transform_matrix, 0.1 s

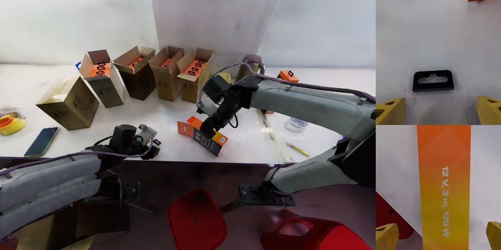R 224 -92 146, 19 21 -96, 75 -66 1, 77. L 205 182 27, 57 -44 -70, -59 -80 2, 63. Camera -105 5 579, 62 1 -78, 2 -100 0
right matrix: 0.628 0.754 0.192 0.224 0.724 -0.657 0.211 -0.092 0.285 0.007 -0.958 0.146; gripper: 0.077
left matrix: 0.567 -0.594 0.571 0.205 -0.405 -0.804 -0.435 0.182 0.717 0.016 -0.696 0.027; gripper: 0.063

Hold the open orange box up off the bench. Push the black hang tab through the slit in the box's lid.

right gripper: 0.076
left matrix: 0.562 -0.565 0.605 0.212 -0.386 -0.825 -0.413 0.185 0.732 -0.002 -0.681 0.032; gripper: 0.062
